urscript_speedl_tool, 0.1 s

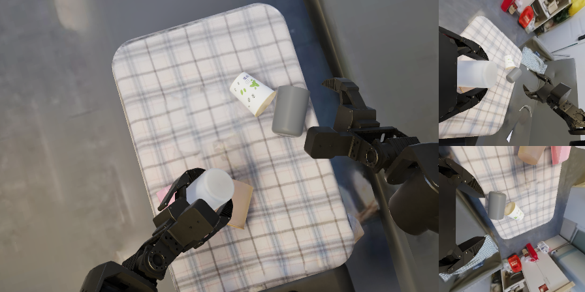R 199 1033 172, -38 79 48, 12 -47 87, 94. L -11 981 6, 46 70 55, 67 13 -73, 69. Camera 1169, 0 100 9, 100 0 0

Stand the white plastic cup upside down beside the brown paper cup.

speedl(in_tool([0.023, -0.043, 0.025, 0.27, -0.13, -0.68]), a=5) # right
rq_move(3) # right
speedl(in_tool([0.032, 0.131, -0.016, 0.03, 0.68, -0.15]), a=5) # left
rq_move(83) # left
